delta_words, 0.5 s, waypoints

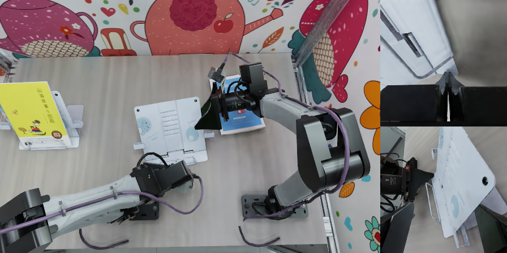R 26 692 284, -97 24 -8, 11 67 73, 87. L -139 794 150, -5 90 44, -13 43 -89, 0. Camera 810, -1 94 35, 100 1 0

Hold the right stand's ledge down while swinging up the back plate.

R right 3 up 30 near 46 tipaway 12 ccw 9 L right 1 down 2 near 2 tipnear 1
